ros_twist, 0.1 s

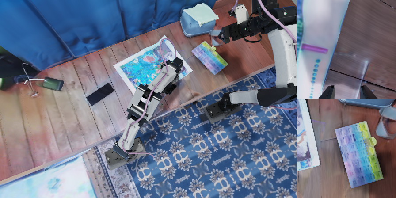R 282 -359 313, 49 -2 -87, -2 -100 1, 90. L 221 -28 40, -8 8 -99, -89 -45 3, 23. Camera -13 179 931, 24 -11 -96, -40 -92 1

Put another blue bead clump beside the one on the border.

right_twist: {linear: {x: 0.000, y: 0.000, z: 0.000}, angular: {x: 0.00, y: 0.00, z: 0.00}}
right_gripper: {position: 0.090}
left_twist: {linear: {x: -0.085, y: 0.168, z: -0.003}, angular: {x: 0.07, y: 0.01, z: 1.24}}
left_gripper: {position: 0.021}
